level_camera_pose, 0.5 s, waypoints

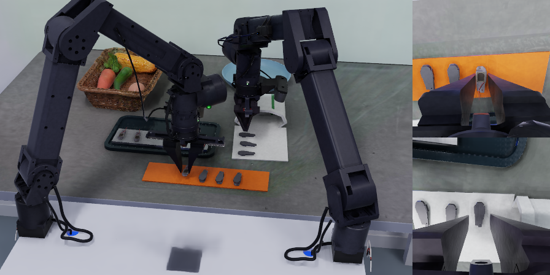R 93 725 1224, -1 100 -1, 6 1 100, 26. L -49 733 1047, 0 100 -2, -98 0 21, 13. Camera 761, 0 53 85, 100 0 0
R523681556499600499506501600026 L488683512500600498402500521013

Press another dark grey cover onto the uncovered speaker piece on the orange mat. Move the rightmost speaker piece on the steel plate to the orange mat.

R523682556500600498505502600027 L488685512500600499402500520027
